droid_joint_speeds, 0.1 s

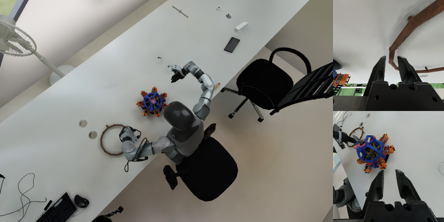R joints -58 -72 34 30 50 38 72, 324 -222 152, 31 69 -65, 66 -65 -38, 24. L joints -93 82 -115 0 63 -24 -15, 287 249 31, 38 -2 -93, 9 100 2, 25. Camera -76 196 1235, 23 -20 -95, -68 -74 -1

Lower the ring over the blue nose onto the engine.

[0.00, 0.00, 0.00, 0.00, 0.00, 0.00, 0.00, 0.71, 0.08, -0.11, 0.00, 0.11, -0.01, 0.06, 0.03, 0.68]
